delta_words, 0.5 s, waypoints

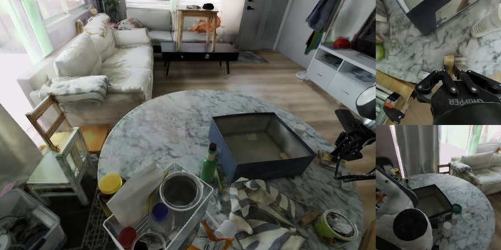R 610 528 490, -20 98 4, 31 2 95, 25. Camera 585, 3 63 78, 100 -5 0

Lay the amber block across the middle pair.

R right 1 down 7 away 11 tipaway 1 cw 1 close 24
